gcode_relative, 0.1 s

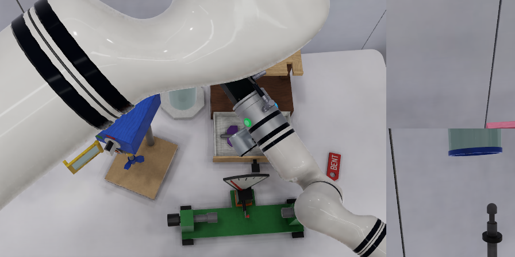R 538 -14 365, 87 47 17, -48 88 0, 16. L 531 -11 585, 80 -5 -60, -6 -100 0, 14. Camera 133 33 914, 39 -4 -92, -9 -100 0

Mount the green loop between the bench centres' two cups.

T1 G91 G1 X-0.4 Y0.5 Z0.1 A0.0 B0.0 C0.0 S4.6
T2 G91 G1 X0.0 Y0.0 Z0.0 A0.0 B0.0 C0.0 S0.0
